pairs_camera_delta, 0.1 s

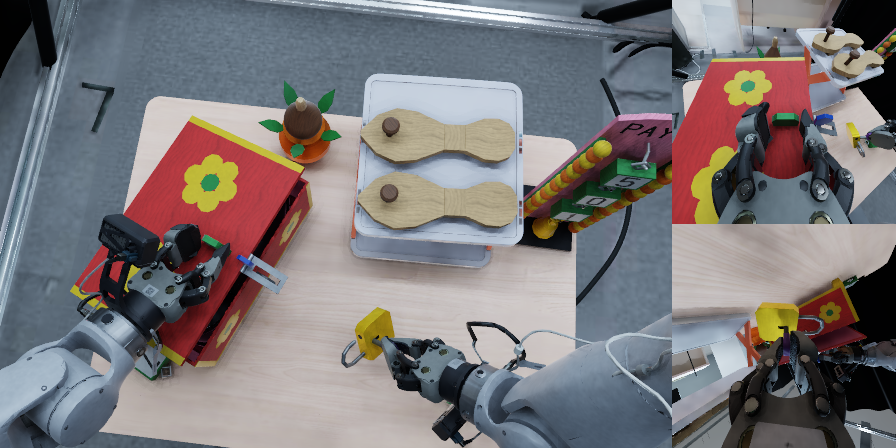R 77 180 803, -67 -21 72, -70 49 -51, 8. L -169 27 737, 54 -65 53, 84 41 -36, 38. Camera 943, 0 -24 -97

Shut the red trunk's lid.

R: position x=+0 y=+0 z=+0 grip=-8 | L: position x=+5 y=+7 z=+14 rotation rx=+1.5 ry=-3.1 rz=+0.8 grip=-12
